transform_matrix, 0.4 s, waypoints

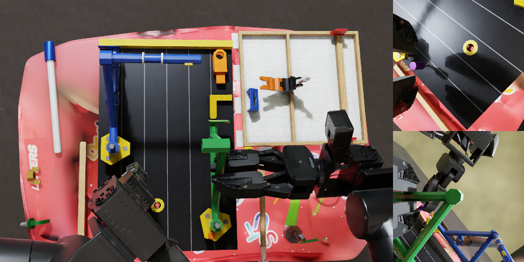R 329 -90 132, 0 100 -1, 79 0 -62, 14. L 314 90 78, 22 17 -96, -64 77 -1, 34. Camera 301 7 858, 14 -8 -99, -1 -100 8
right matrix: 0.619 0.785 -0.005 0.329 0.008 0.000 1.000 -0.090 0.785 -0.619 -0.006 0.132; gripper: 0.014
left matrix: -0.737 -0.640 0.217 0.314 -0.616 0.768 0.173 0.090 -0.277 -0.006 -0.961 0.078; gripper: 0.034

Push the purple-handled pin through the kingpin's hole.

right matrix: 0.619 0.785 -0.005 0.329 0.007 0.000 1.000 -0.090 0.785 -0.619 -0.006 0.132; gripper: 0.000
left matrix: -0.739 -0.640 0.209 0.315 -0.616 0.768 0.175 0.093 -0.273 0.001 -0.962 0.066; gripper: 0.000
